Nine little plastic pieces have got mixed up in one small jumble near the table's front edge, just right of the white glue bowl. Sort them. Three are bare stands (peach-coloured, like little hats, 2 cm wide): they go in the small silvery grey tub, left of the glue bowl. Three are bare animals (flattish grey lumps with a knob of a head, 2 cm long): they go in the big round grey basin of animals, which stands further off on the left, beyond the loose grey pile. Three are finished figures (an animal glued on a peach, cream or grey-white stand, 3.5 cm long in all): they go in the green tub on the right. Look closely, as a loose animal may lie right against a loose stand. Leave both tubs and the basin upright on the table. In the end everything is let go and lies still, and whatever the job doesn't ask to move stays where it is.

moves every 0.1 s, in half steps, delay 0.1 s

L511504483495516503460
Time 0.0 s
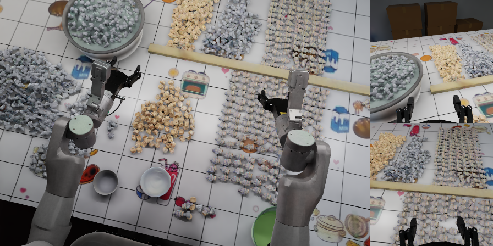C571 R566729348504560580600503493071e557718222 L456731374535526590593502464070e409726240

L519510465491532504460
L516510460492536508470
L514514460490536510489
L516512460490536510500
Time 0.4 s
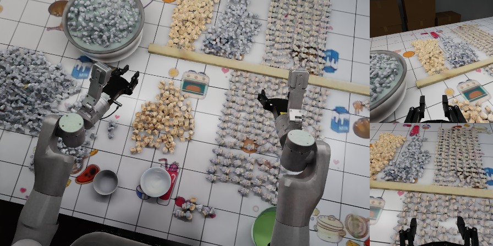C571 R566729348504560580600503493071e557718222 L461733366555534576581502441029e400722242

L516510462492536510500
L517512464492536512500
L517514464492536512500
L517512464494536511500
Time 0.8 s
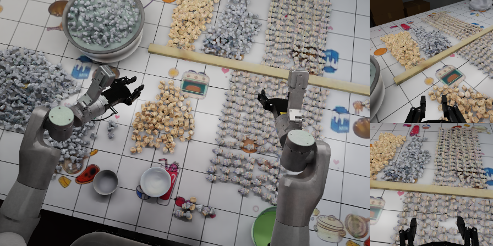C571 R566729348504560580600503493071e557718222 L466735357570543557562502421028e390717248

L516512462494538511500
L516512462495538513500
L517512464495536513500
L519512465497536513500
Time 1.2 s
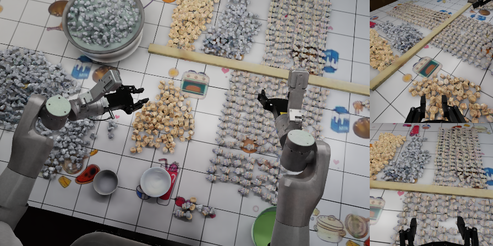C571 R566729348504560580600503493071e557718222 L470738348579551533538502407028e384711255

L519512465497536513500
L517510464499536515500
L517510464499536515500
L519510463499538513500
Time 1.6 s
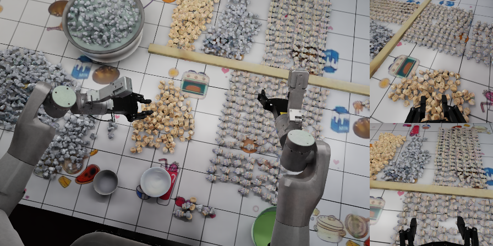C571 R566729348504560580600503493071e557718222 L474740339580559510511503401028e383706264

L519510465501538512500
L519510465503536514500e502464549
L522510462503536512500e503460551
L515514464503538514500
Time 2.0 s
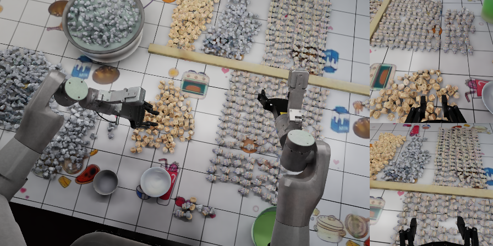C571 R566729348504560580600503493071e557718222 L478743331575566489483503401028e386701272

L517512466503538514500
L523510464505536513500
L524508462505536511500e522468544
L524510460506538511500e517454550
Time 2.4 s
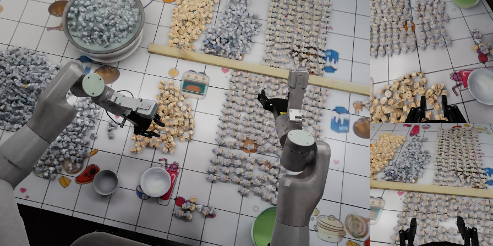C571 R566729348504560580600503493071e557718222 L481745324565572474460502408028e389697280

L517512464509538512500
L517512464509538512500
L521512463506538511500e531450547
L519512463508538510500
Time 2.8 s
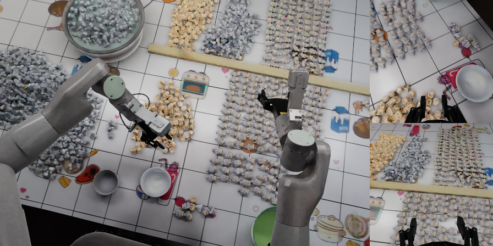C571 R566729348504560580600503493071e557718222 L485748315550578462437503423028e394689288

L517512466511538512500
L522510460510538510500
L520510461512538510500
L520512461512540508500
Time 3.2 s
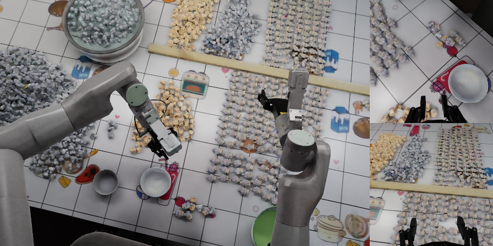C571 R566729348504560580600503493071e557718222 L490751306531584456417502445028e403681296

L522512458511540506500
L520512461511538506500
L520512459511540506500e552468521
L522512458513540505500e553466519
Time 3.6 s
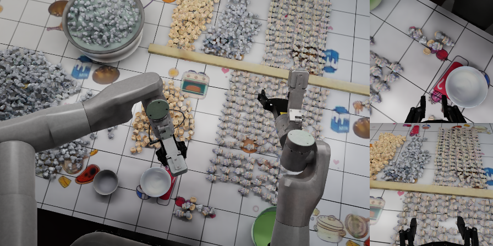C571 R566729348504560580600503493071e557718222 L494754298515589456405502470028e412677300

L520512461515540505500
L522512458513540503500
L521512456513538501500
L522514458513538501500e557462510
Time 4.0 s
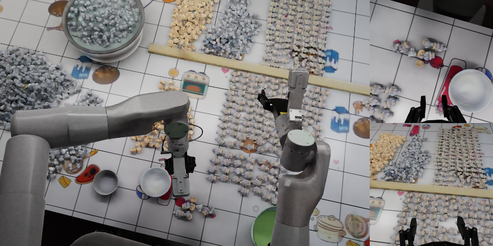C571 R566729348504560580600503493071e557718222 L497756291502593464400501497028e422672302

L521514456512540499500e561454509
L517512466515540501500
L517512466512536499500
L514508472508524498500e541470499
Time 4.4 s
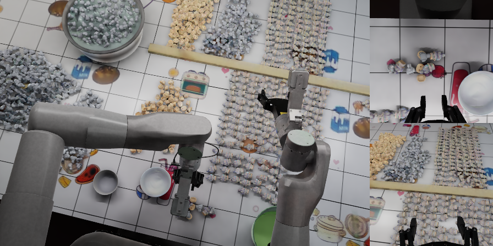C571 R566729348504560580600503493071e557718222 L502759283494596473403501524028e432667303

L511508477504512499500e535464501
L505508487504506501500
L507508484
L507506484500504500500e522484497
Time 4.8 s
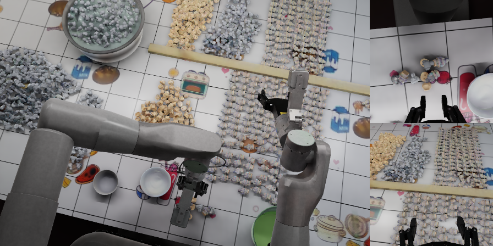C571 R566729348504560580600503493071e557718222 L503761280493596475404500529028e437663303

L507508484e524480497
L504506491
L506506490502502502500
L506506490
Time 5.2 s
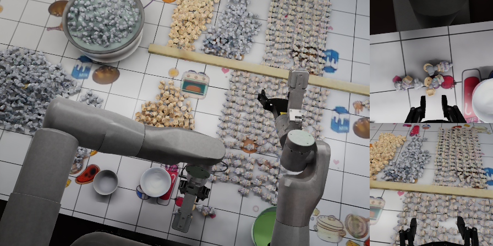C571 R566729348504560580600503493071e557718222 L505762277492596475405500531028e441661302

L505504493
hold
hold
hold
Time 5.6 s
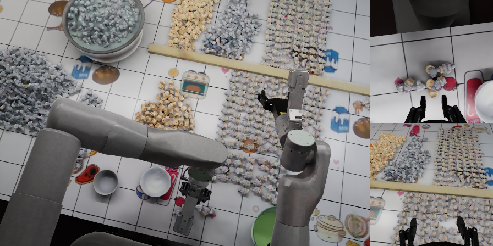C571 R566729348504560580600503493071e557718222 L505762276492597475405500531028e442661302

hold
L500506502
L501512504
L500512502
L500512500
L500514500
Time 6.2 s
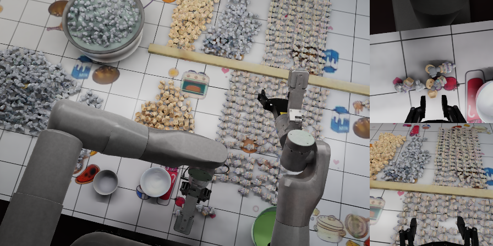C571 R566729348504560580600503493071e557718222 L505764277492597476405500531028e442663302

L500510498
L500510498
L500514500
L500510498
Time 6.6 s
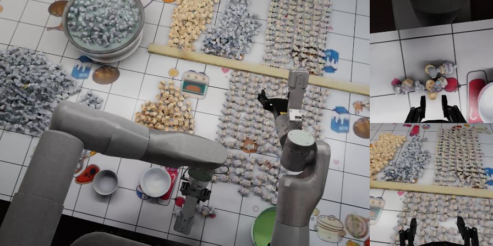C571 R566729348504560580600503493071e557718222 L505767277492597476405500531028e443664302

L500510498
L502512498
L500510498
L500510498
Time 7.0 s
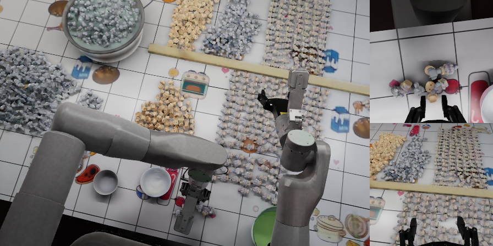C571 R566729348504560580600503493071e557718222 L505769277492597475405500531028e443665301

L500512500
L500510500
L502508498
L502506498
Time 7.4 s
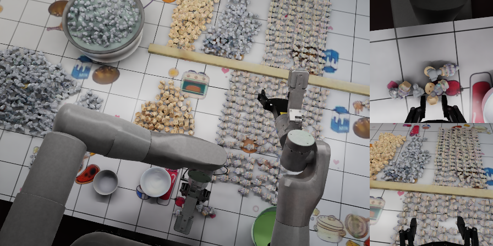C571 R566729348504560580600503493071e557718222 L505771277492597475405500531028e444666301

L500506498
L500506500
L500508500
L500508500
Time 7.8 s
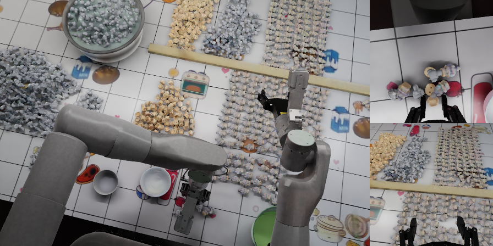C571 R566729348504560580600503493071e557718222 L505772277492597475405500531027e444667301

L500500500
hold
L500498500
L498496500
hold
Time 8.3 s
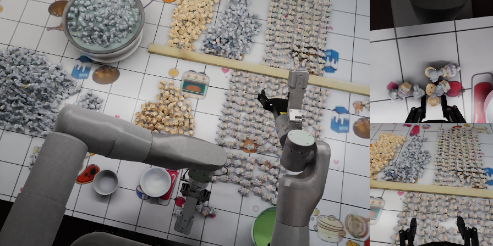C571 R566729348504560580600503493071e557718222 L505771276492597475405500531027e444667301

L498498500500500500480
L500498500500500500480
L500498500500500500488
L500500500500500500494
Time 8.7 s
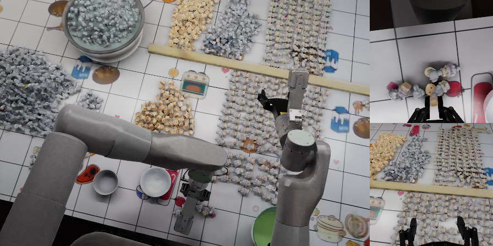C571 R566729348504560580600503493071e558718222 L505771276492597475405500531014e444667301

L500500500500500500494
L500500500500500500494
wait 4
R481508480496486501463 L498474500
R463516461490472500463 L496446501
R464522448487468497474 L479438507502494498490
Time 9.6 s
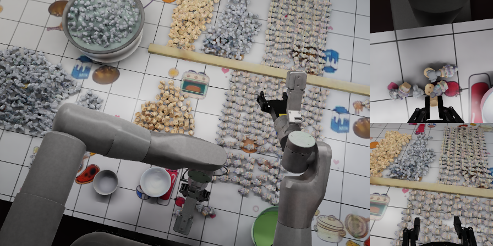C571 R561730344495562578600504503041e561717220 L505766276491596475405500531014e441664302

R464520448489468496493 L457444511502488498490
R480516465491480496500 L465468510502492500490
R478516466491480496500e553472482 L461484511502492500490e466466505
R462518457489470496500e567460479 L444492508500490500490e452464506
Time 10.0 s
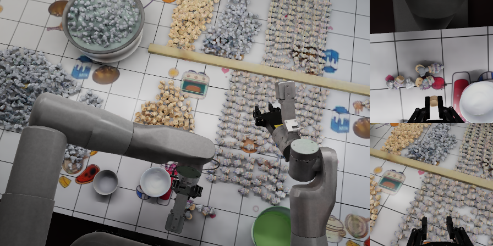C571 R554734336481567572598505521034e573712214 L498759277494597475403501525014e432657304

R467520450490466492500 L428496516502488502490
R465518450490466492500 L429498512502488500490
R462520449488466492500 L428498510502488500490
R462518449490466492500 L429498512502486500490
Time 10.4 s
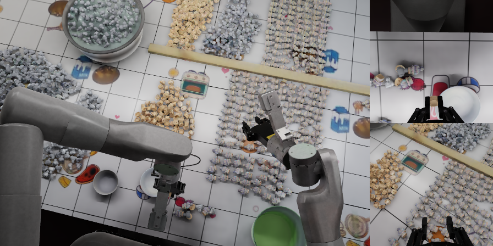C571 R546738327469573561591504541034e583705212 L485758280496597476401500517014e422653304

R463518451490466492500 L431500511502486500490
R463520451490466490500e547448508 L431500511500486502490
R463518453492466490500e542450513 L430500509500488502490
R465516452494464489500 L431500511502488500490
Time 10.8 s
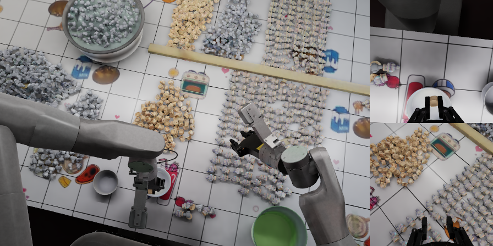C571 R536743315458579545576503565034e592696213 L470758282498597477400500507014e406650301

R463516453494466489500 L430500509502486500490
R461516451494466489500 L430500509502486500490
R459516452494464489500 L431500511500486500490e418510461
R459516454495466489500 L430502509500486500490e416518455
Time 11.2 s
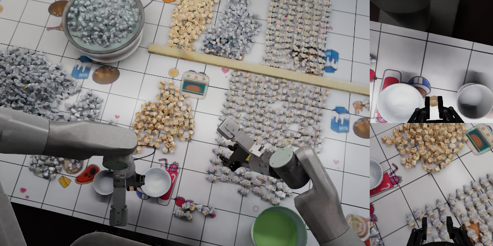C571 R527747304455584529557503582034e595690216 L456758285500598479400500498014e391649295

R460516456495466489500 L434504506500486498490
R457516452496464491500 L433504504500488500490
R455516455498464490500 L439518509500490500490
R455516453497464488500 L444532508500492500490e453530461
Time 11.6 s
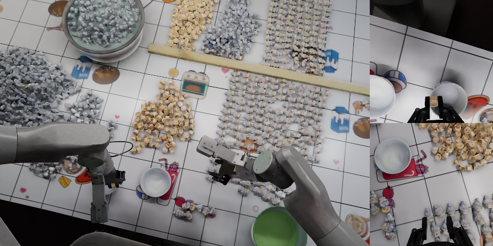C571 R520751294456589515536502593034e596688222 L443760287502598479400500490014e378652288

R452516451497464488500 L464542506e473538477
R451516453500464490500 L485546497
R451516453500464490500 L497528497498500500520
R453518453499464488500 L497510497498500500520
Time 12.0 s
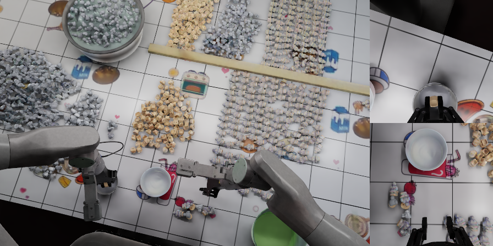C571 R511755284462593503512501599034e594687229 L438767287503598479401500488016e374656284

R453518453502464489500 L500502500500500500515e494510493
R452518451502464489500 Le492512493
R469510470501478494500
R472508475501482496500
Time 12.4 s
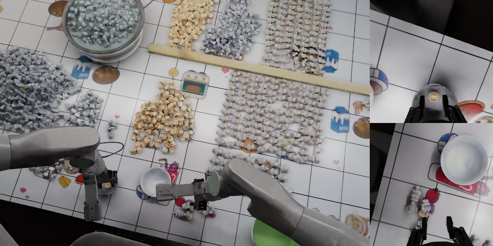C571 R503759275469595496490501599034e590688237 L438767287503598479401500487031e374657284

R476512475503480493500e483492536
R470512468501478494500e480490541
R483504487501486496500
R486504491502494498500
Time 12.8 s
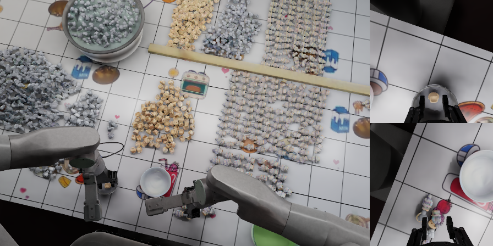C571 R499761270473596493479501598034e588687242 L438767287503598479401500488031e374657284

R487508488
R484510483500496500500
R486508485
R489508486
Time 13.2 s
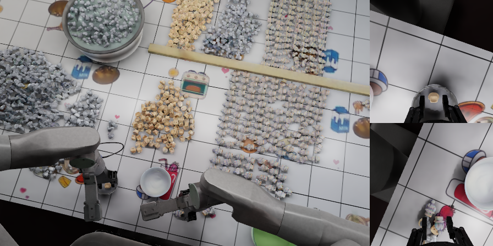C571 R496763268474596493476501597034e586688243 L438767287503598479401500488031e374658284

R489506488502498500500
R489506486
R489506488
R492504492
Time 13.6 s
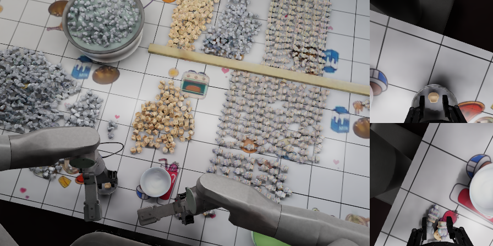C571 R495764266474596494476500597034e585689244 L438767287503598479401500488031e374658284

R497502497e498496509
hold
hold
hold
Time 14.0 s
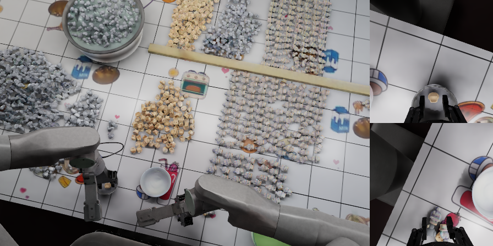C571 R494764265474596494476500597034e585689244 L438767287503598479401500488031e374658284

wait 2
R501504496
R503508493
R503514495
R503516497
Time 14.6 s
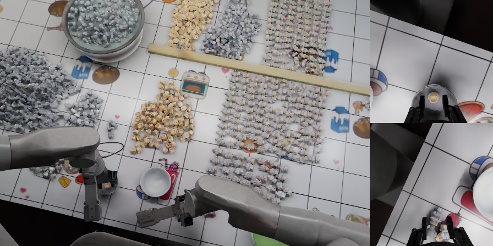C571 R494765265474596494475500597034e585689244 L438767287503598479401500488031e374658284

R504516499
R502516498
R502516498
R500516498
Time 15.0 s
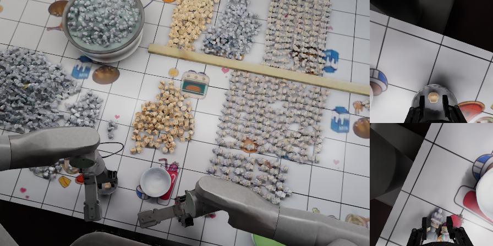C571 R495768265474596494475500597034e585690243 L438767287503598479401500488031e374658284

R500514498
R500512498
R500508498498498498474
R498504500498498500474
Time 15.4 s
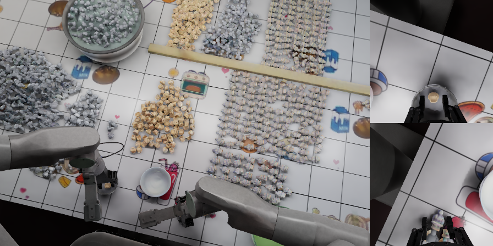C571 R495770265475596493475500597029e584691242 L438767287503598479401500488031e374658284

R498500502500500500483
R500500502500502500488
R500500500500500500488
R500500500500500500488
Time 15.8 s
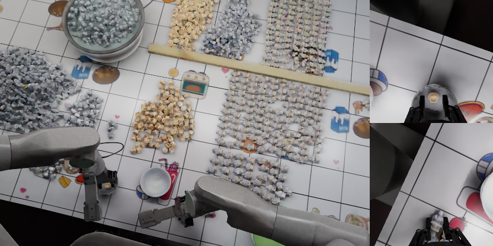C571 R495771265475596493475501597021e584691243 L438767287503598479401500488031e374658284

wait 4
R492476502
R486452503
R507442505502492502490
R538446504502484502490
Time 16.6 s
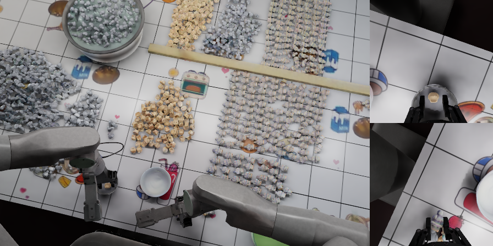C571 R494763264474596492473501596021e585688244 L438767287503598479401500488031e374658284

R546460504502488500490
R550464505502490500490
R558462502502486500490
R565462506502486498490
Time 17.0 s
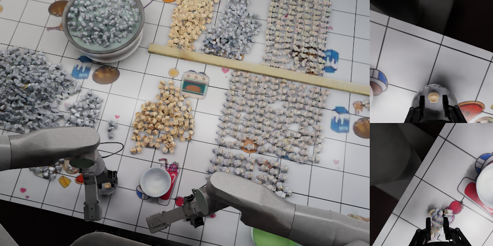C571 R504756264475596489463501593021e592679242 L438767287503598479401500488031e374658284

R565464506502486498490e540434477
R564464504502486500490e539432473
R569464507504488499490
R568466503502488498490
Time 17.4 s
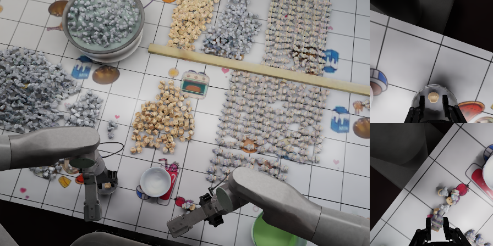C571 R516749264476596487453500588021e599668235 L438767287503598479401500488031e374658284

R567468500502486498490
R567470498502488500490
R569472497502490500490e524452450
R569476495e519452447
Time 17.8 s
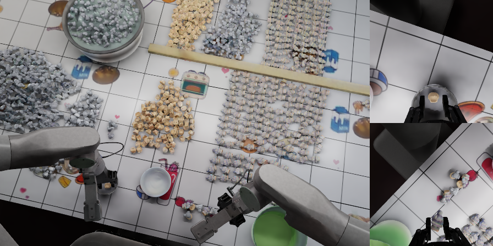C571 R527744262478596484444501583021e604661227 L438767287503598479401500488031e374658284

R571476497
R568480491 L507472496
R564484486 L513442495
R543490491 L516452499
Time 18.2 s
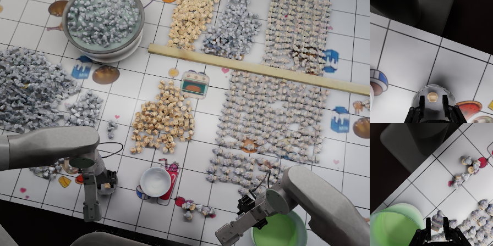C571 R542739260478596484443500582021e607654214 L439762286502598478401499487031e374657284

R546494488 L536474494502504498500
R557494481 L555486480
R569500477 L570490474498506498508
R570504474 L569498470498506498508
